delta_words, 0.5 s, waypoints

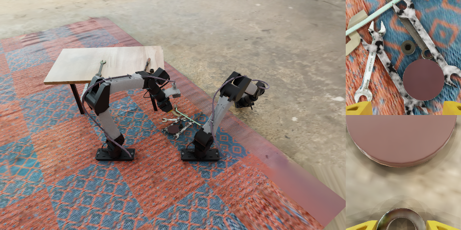R 434 977 1146, -14 81 58, 98 1 22, 29. L -19 819 944, 50 86 13, 23 1 -97, 44. Camera 990, 0 68 73, 100 0 0

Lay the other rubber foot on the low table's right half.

R left 1 away 1 tipaway 0 close 4 L right 51 down 113 away 16 tipaway 1 ccw 1 tipleft 1 open 1
